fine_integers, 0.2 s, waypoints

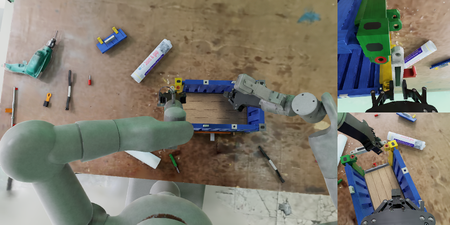R 452 -130 290, 16 69 -70, 98 -19 4, 0. L 442 48 211, 49 9 -87, -15 99 2, 15. Camera 265 32 1150, 12 2 -99, 16 -99 0
45246,-12974,29026,-19414,-16340,-8523,0,44196,4797,21138,-1858,26156,741,1546

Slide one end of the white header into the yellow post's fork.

45258,-12978,29034,-19397,-16358,-8515,0,44288,4322,21162,-1856,26142,723,0
